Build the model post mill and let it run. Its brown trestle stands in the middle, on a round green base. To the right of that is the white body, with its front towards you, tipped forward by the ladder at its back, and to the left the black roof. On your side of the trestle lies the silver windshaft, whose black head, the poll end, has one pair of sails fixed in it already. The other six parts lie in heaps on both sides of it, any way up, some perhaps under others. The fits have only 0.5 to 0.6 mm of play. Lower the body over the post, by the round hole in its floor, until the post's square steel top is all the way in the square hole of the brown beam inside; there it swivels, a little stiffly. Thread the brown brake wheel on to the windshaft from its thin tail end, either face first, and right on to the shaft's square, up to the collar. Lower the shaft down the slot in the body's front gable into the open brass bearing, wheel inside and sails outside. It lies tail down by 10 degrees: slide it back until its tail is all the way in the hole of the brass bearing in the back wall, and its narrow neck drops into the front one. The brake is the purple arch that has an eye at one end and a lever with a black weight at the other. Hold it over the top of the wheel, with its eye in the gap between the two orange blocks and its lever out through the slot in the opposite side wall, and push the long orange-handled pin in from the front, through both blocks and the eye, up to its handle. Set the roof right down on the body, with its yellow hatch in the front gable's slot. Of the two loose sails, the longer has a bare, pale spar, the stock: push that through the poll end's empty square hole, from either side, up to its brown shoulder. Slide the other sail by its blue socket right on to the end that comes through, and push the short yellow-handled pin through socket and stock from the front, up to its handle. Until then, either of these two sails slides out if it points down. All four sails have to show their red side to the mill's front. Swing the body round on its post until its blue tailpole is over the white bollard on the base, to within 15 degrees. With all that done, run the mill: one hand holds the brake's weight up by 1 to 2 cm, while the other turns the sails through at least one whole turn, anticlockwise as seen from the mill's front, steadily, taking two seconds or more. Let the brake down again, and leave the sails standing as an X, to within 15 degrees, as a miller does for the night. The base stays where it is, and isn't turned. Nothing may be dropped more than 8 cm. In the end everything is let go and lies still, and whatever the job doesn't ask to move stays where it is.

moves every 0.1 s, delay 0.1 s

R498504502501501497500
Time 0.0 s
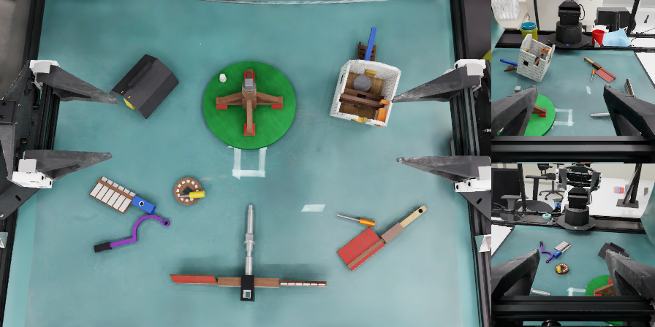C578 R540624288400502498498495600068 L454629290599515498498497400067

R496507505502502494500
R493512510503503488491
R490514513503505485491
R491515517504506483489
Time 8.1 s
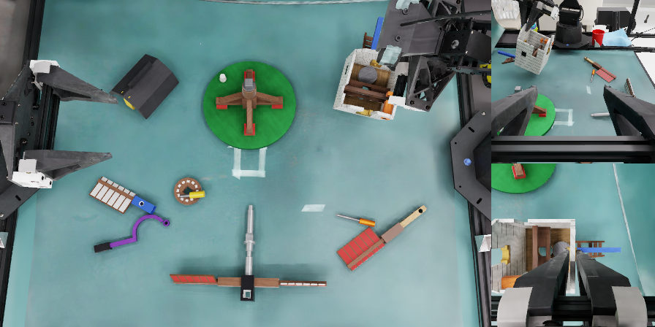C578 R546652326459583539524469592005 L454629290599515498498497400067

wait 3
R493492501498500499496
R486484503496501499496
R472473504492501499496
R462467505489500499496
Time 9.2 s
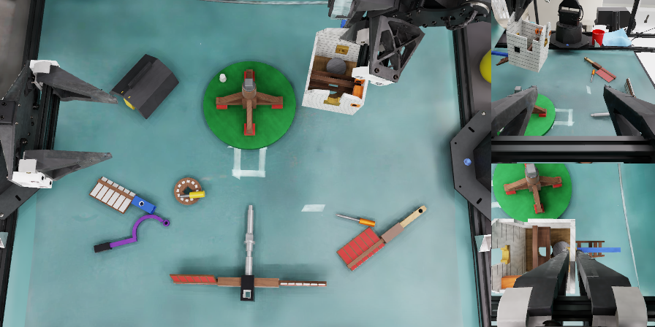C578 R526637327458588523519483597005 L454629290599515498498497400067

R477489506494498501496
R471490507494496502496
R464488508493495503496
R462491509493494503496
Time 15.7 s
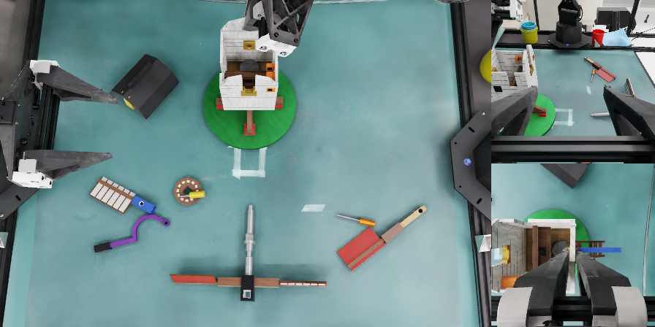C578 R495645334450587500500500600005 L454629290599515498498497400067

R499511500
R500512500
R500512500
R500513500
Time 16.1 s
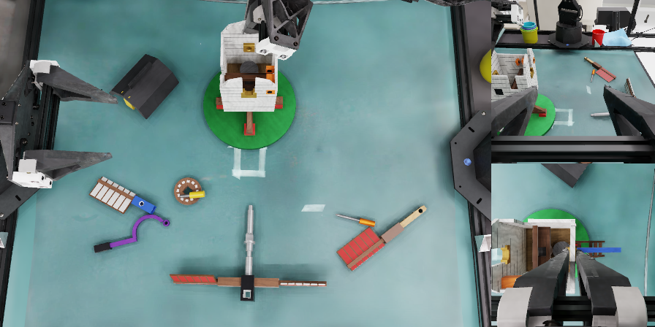C578 R495647334450587500500500600005 L454629290599515498498497400067

R499510500
R499508500
R499506500
R500506500
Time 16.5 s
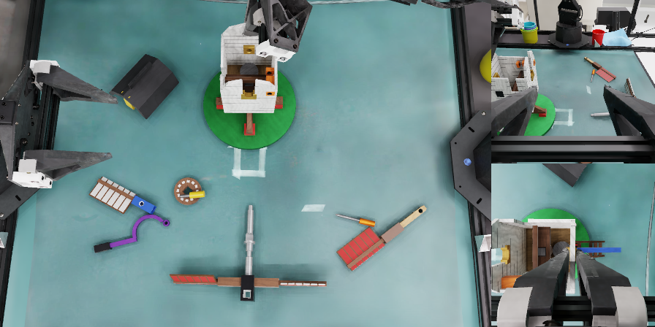C578 R495648334450587500500500600005 L454629290599515498498497400067

R500505500
R500505501
R500504500
R500503500
R500503500
R500503500
R500503499
R500503499
R500502500
R500502500
R500501500
R500500500500500500496
R500500500500500500514
R500500500500500500512
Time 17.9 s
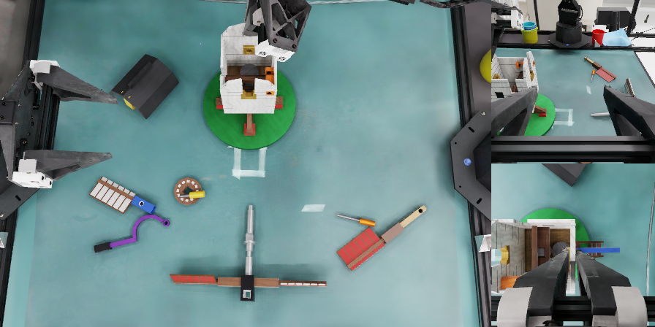C578 R494649334450587500501500600007 L454629290599515498498497400067

R500499499500500500509
R500497499
R500497499
R500497499
R500497499 L504504499499500504500
R500497499 L509509497499501508500
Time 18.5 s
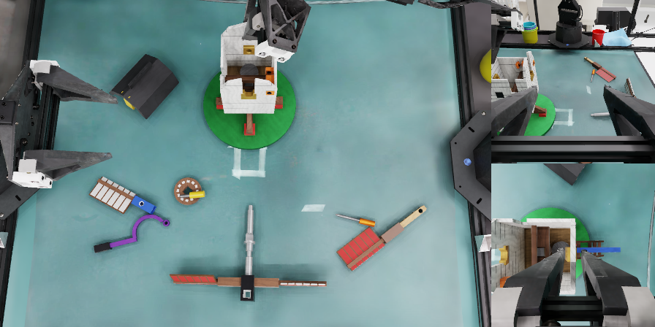C578 R494650334451587500501501600016 L454630290599516498498497400067

R504491500 L517515494498501514490
R507485500 L522516492497502517490
R516479498 L523519491497501520488
R522477496 L523521491497501520492
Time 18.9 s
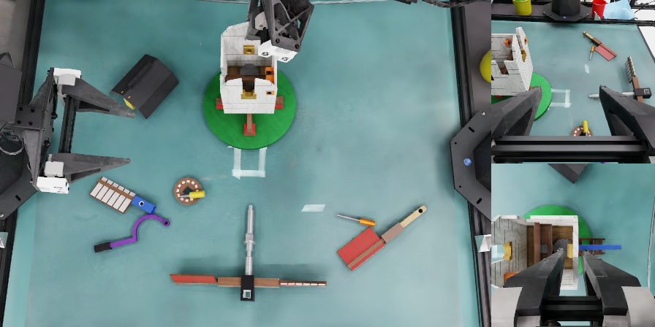C578 R496647333451587499500501600016 L460638288593537496498494400055

R530484491 L520520491498501519489
R536492486 L518518492498500517493
R531496486 L514512494498500513500
R531500486 L513510494499500511492
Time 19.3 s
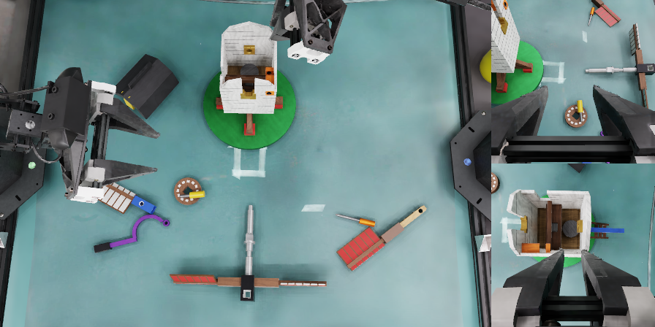C578 R507642329450587500500500600016 L465648285581558494499492400045

R533503484500500499500 L512511494499500512493
R536505483 L512512493499500512500
R524504489 L509505495499500507500
R525507489 L508506496499499507493
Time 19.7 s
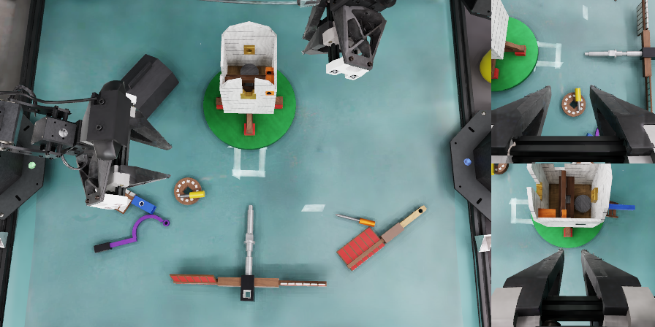C578 R517642324450587500500500600016 L467654284572569494500492400038

R530510487 L509509495499499510493
R535512484500500499500 L510512494499499512495
R524510489 L508506495500499507500
R523512489 L507506496500499507495
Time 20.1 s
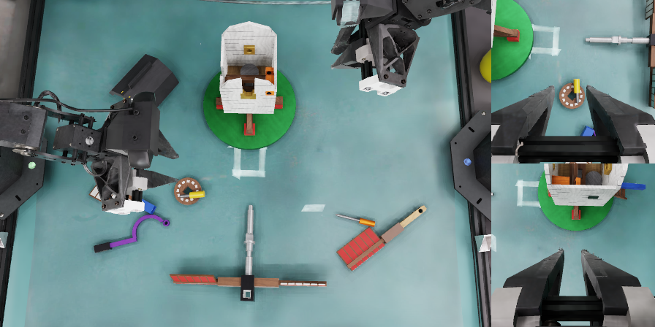C578 R528644319450587501501500600016 L469660282560580495502492400031

R528517487499501498500 L508509495500499509500
R534519484 L508512495500499512500
R523515489 L507506495500499507500
R522517489 L506509495500499509500
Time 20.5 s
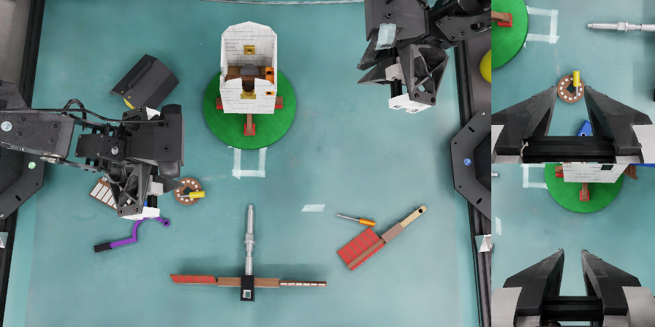C578 R537647315450587501501500600016 L470665281550587496503493400027

R523519489 L507513494500498512500
R521517489 L507512495500498511500
R512512494 L505511494501498510500
R504509497 L504510495501499510500
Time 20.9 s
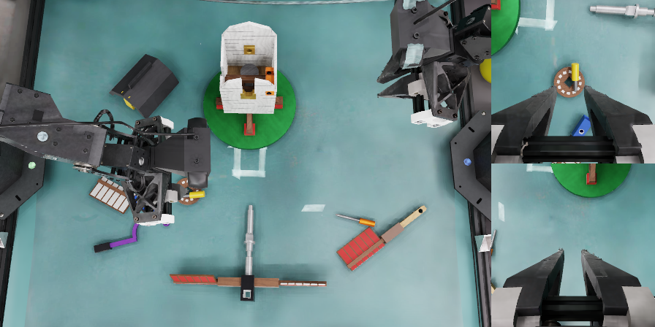C578 R545651311450587501501499600016 L470673280534594498506495400027

R501508499499500497500 L504508495501499509500
R500506499 L504506496501499507500
R499506499 L505500497500499503500
R499506499 L505499497500499502500
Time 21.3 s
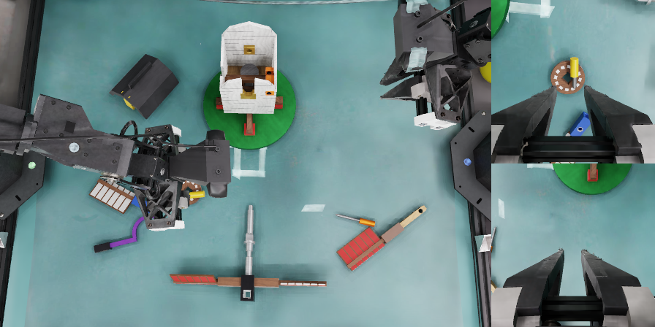C578 R545651311451587501501499600016 L470678279522597499507498400027

R499505500 L505499497500499502500
R500503500 L504500497501498503500
L505499497501498503500
L504500498501499503500
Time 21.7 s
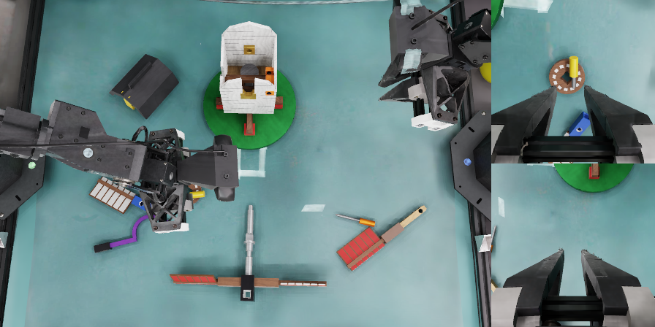C578 R545652311452588500501500600016 L470681278516599501508500400027

L504498498
L505495498
L505492498
L505492499
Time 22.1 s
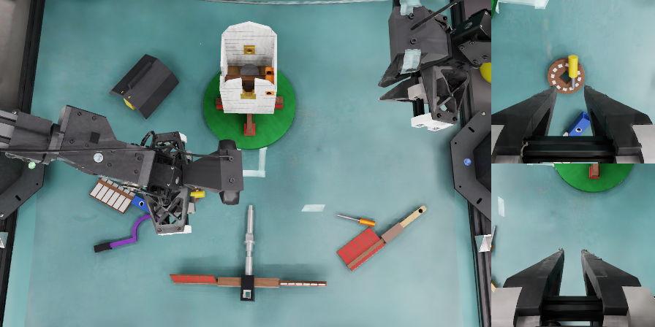C578 R545652311452588500501500600016 L470682278513599501508500400027

L505492499
L505492499
L505492499
L503494499
L502495500
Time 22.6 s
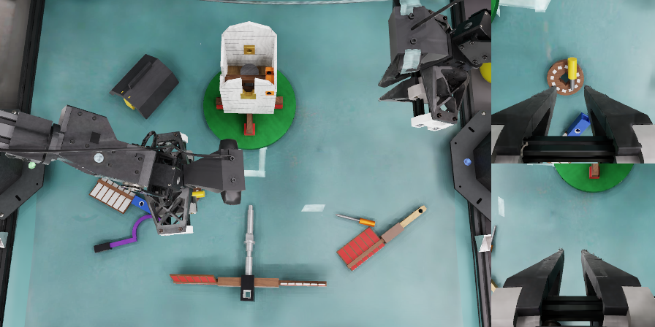C578 R545652311452588500501500600016 L471681278514599501509500400027

L501496500
L501497500
hold
hold
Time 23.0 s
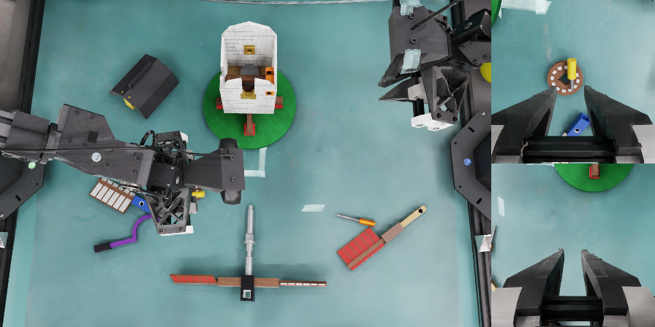C578 R545652311452588500501500600016 L471680278515599501509500400027

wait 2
L502510500500500501500
L503517501501500501500
L503522501
L502523501502499501495
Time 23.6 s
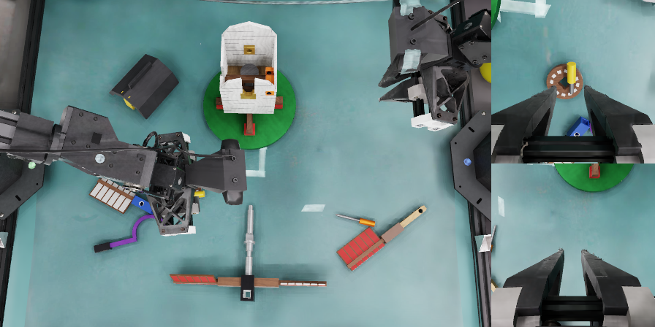C578 R545653311452588500501500600016 L472683278516599502509500400027

L500521501502499502495
L498519501
L497518501
L497516501
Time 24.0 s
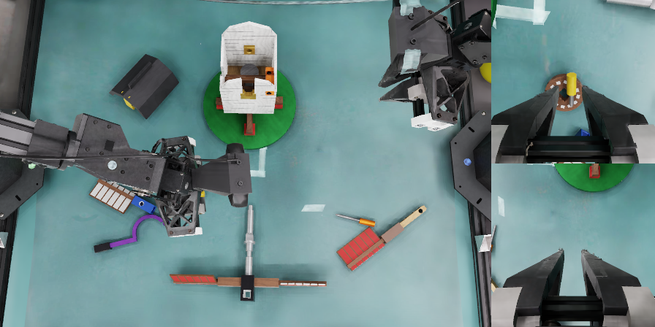C578 R545653311452588500501500600016 L474687278517599503509502400022

L497517502
L497517502
L496515502
L495512502
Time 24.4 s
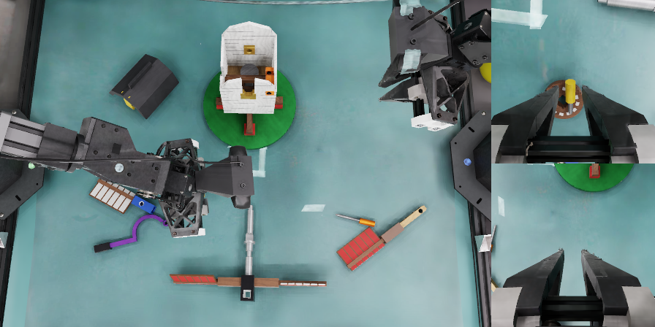C578 R545653311452588500501500600016 L475690278517599503509502400022

L494509502
L494509503
L494509503
L495507502
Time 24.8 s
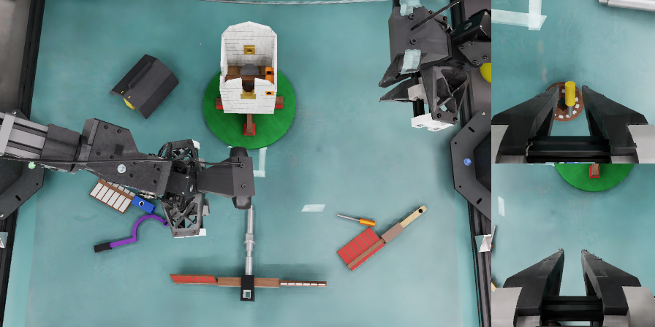C578 R545653311452588500501500600016 L474691278516599503509502400022

L496505502
L497503501
L499501501
hold
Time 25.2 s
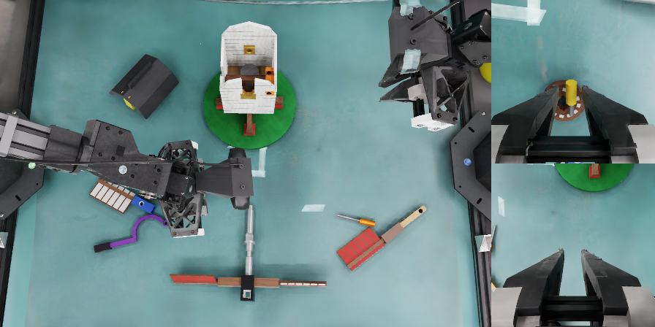C578 R545653311452588500501500600016 L473692278515599504509502400022

hold
L500500500501500500477
L500500500501500500477
L500500500500500500490
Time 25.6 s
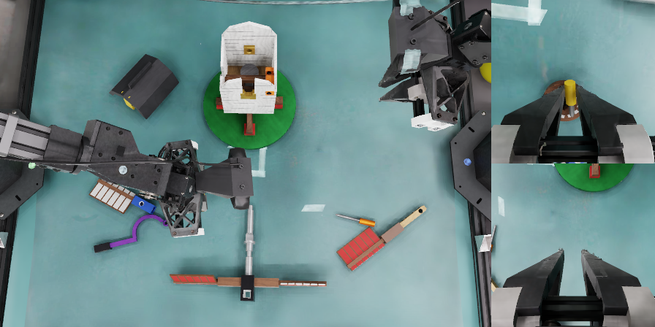C578 R545653311452588500501500600016 L473692278515599504509503400010

L500500500500500500491
L499500499500500500491
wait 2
L500491500
L500483501
L502474500
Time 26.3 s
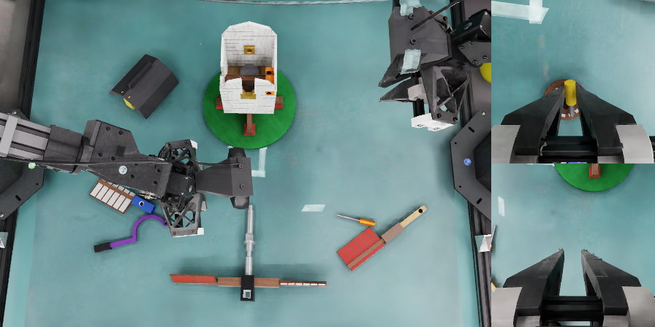C578 R545653311452588500501500600016 L472692279512599505510504401010

L505467500
L507474499499501496491
L508482499499501496491
L508488498499500497491
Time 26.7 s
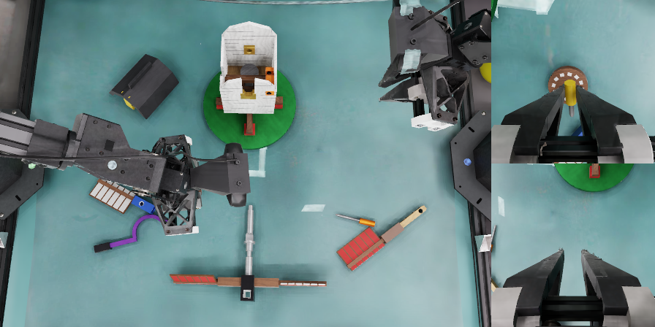C578 R545653311452588500501500600016 L471686279512599505509503401010

L508490499500500497491
L508490499500500497491
L508491499500500496491
L506492499
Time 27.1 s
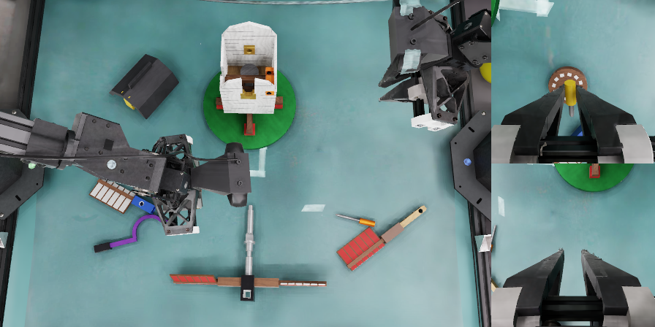C578 R545653311452588500501500600016 L472685278513599505509503400010

L504495499
L503497500
hold
hold
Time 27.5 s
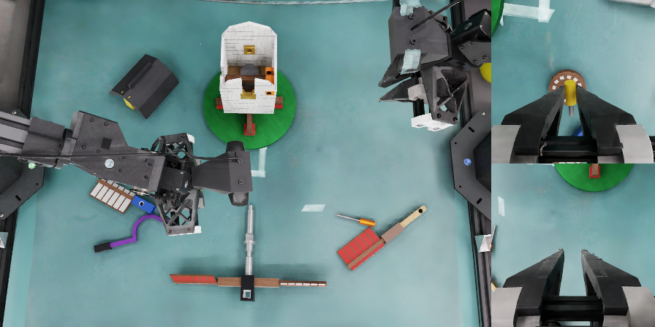C578 R545653311452588500501500600016 L473684278515599505510503401010

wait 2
L494502505500504501491
L488503511500508502491
L477507519499513503491
L468511526499516504491
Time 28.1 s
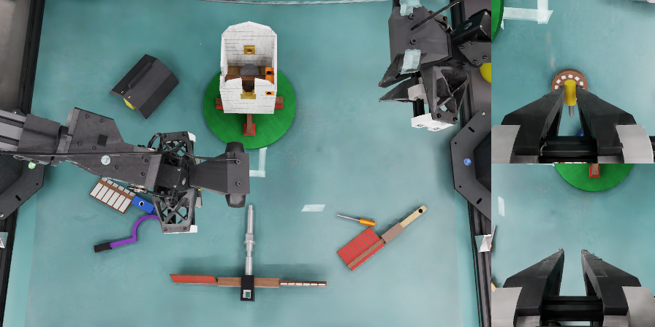C578 R545653311452588500501500600016 L471683280516599503499503400010

L475509521499511504491
L472510519499511503491
L466512519499515504491
L472510516499511503491
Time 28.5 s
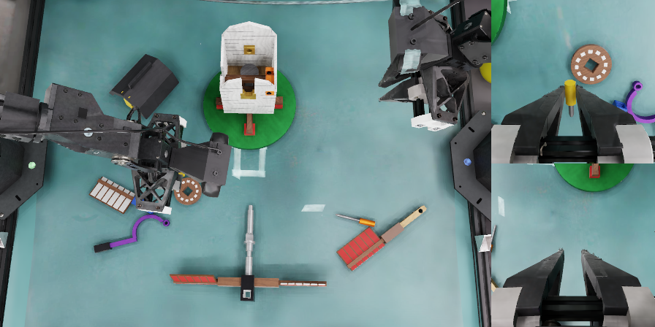C578 R545653311452588500501500600016 L463685288514599499480502402010

L473510515499510503491
L471511513499512503491
L470512513499512503491
L473514511499509502491
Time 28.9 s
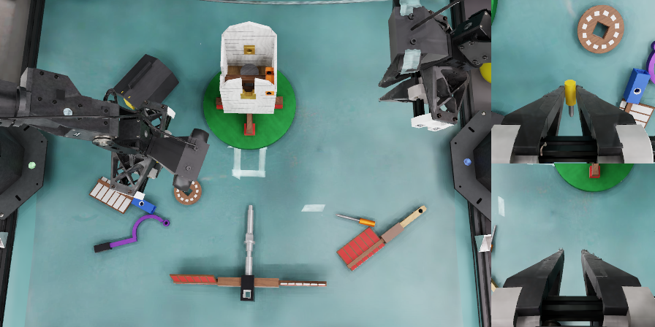C578 R545653311452588500501500600016 L455686293513599497465502406010

L478515507499506502491
L481516505499505503491
L483515503499504503491
L486512502499502503491
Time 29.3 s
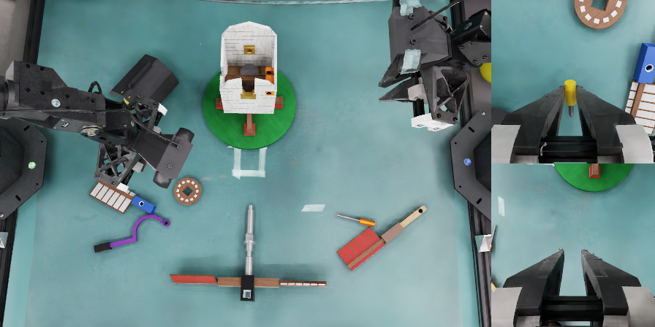C578 R545653311452588500501500600016 L451689295514599496458502409010

L488512501499500503491
L490513500499500503491
L490516500499500503491
L490518500499500504491
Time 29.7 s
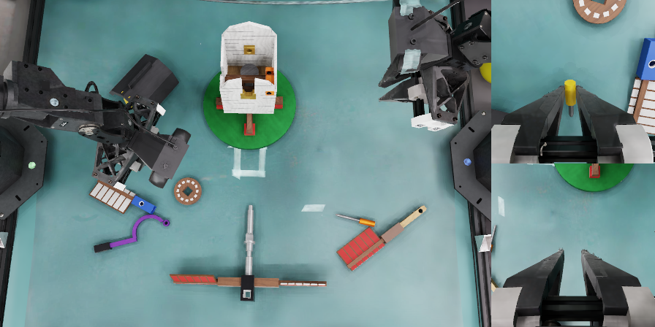C578 R545653311452588500501500600016 L451691295515599495457502410010

L489516500499500505491
L489513500499500505491
L489511501499499504491
L489511500499499504491
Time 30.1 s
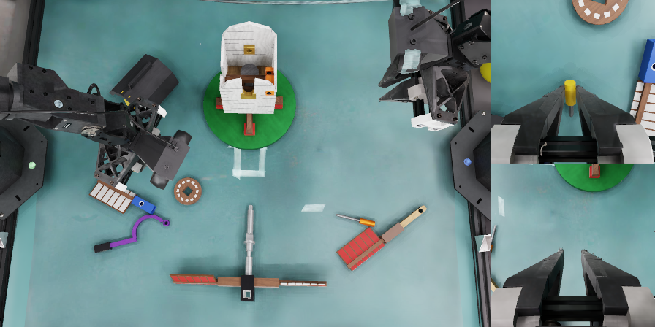C578 R545653311452588500501500600016 L451692295515599495457502410010

L490510500500500504491
L490510500499500504491
L492507500499500503491
L495505500
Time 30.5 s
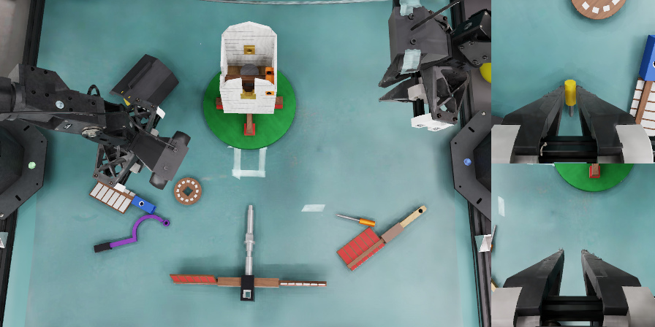C578 R545653311452588500501500600016 L449694295512599495457500410010

L497503500
L498501500
hold
hold
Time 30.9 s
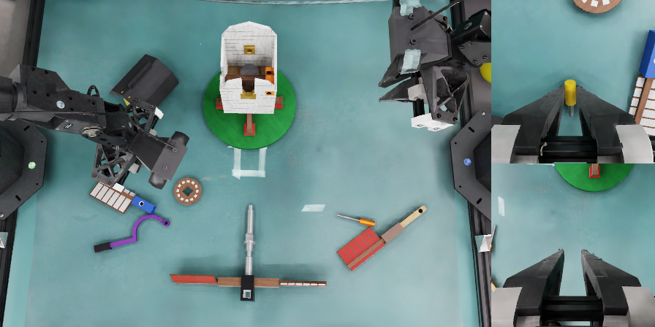C578 R545653311452588500501500600016 L448695295511599494457500410010

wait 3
L501500500500500500514
L500500500500500500512
L500500500500500500509
hold
hold
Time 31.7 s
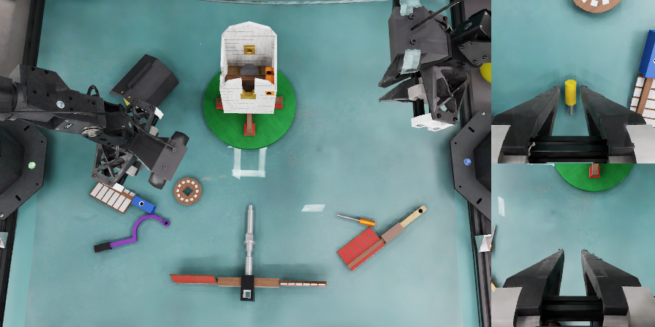C578 R545653311452588500501500600016 L448695295511599494457500410020

hold
R495499494500496499500 L500492500
R491500489500493498500 L499484500
R483499477501486498506 L502471500500498500500
R478497470501481497506 L507463499501497499500
R476497465502479496508 L518469493500491500513
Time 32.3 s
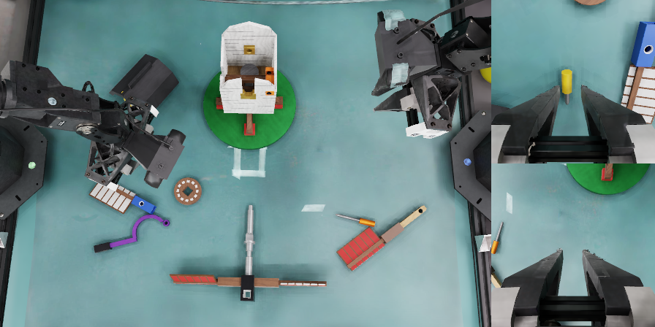C578 R541654305457590494488501599021 L447688295508599494459498409020

R477498463502479496505 L527478487500486501513
R484498474502485498500 L523488488500490501508
R486498474502486498505 L524494484500490502513
R484498470502484498505 L529495481500485503512
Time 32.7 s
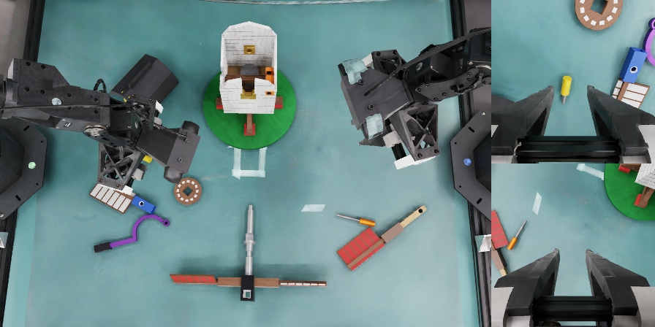C578 R535654294463592487469500595027 L453684292506600495475497403038

R487498474501486498500 L524495483500489502507
R487498472502485499505 L524496481501489501513
R486498468502484498500 L527497478502485502513
R489498472502486499500 L523497480502489501507
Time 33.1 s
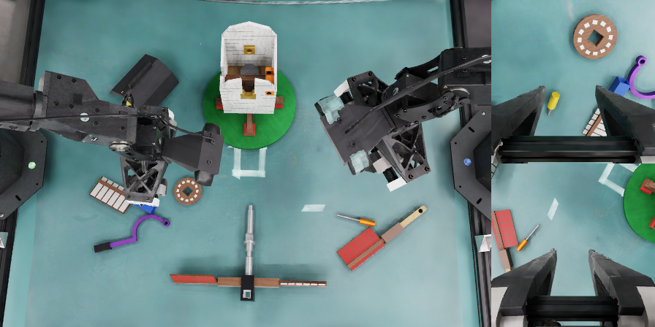C578 R530655284470594483452501588034 L461684286502600497495497400056

R490499470502485499505 L521496481502491500509
R488500467502484498500 L521496482501489500509
R490499472502487499500 L518497485501492500505
R491499469502485499500 L512496490
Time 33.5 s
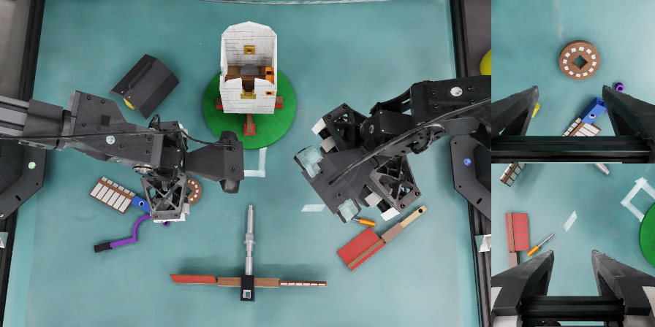C578 R527657275476595480439501579038 L465684282500600499507499400065

R490500466502483498500 L507495494
R492499470501486499500 L506495496
R491500468502486499500 L506495496
R490501466502484498500 L506495496
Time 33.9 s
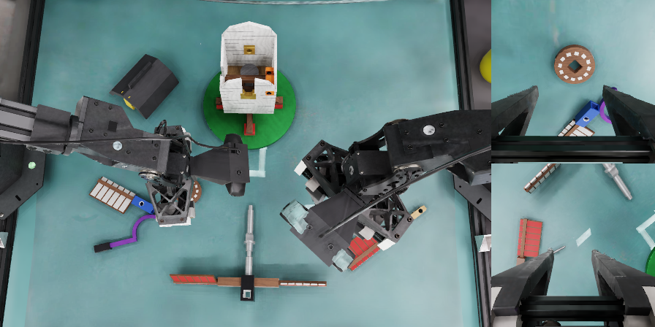C578 R524659264483596479426502567038 L466685281499600499508499400065

R492500470502486499500 L506494496
R491501469502485499500 L504496497
R487504468502484498500 L502497498
R489502473502486499500 L502498499
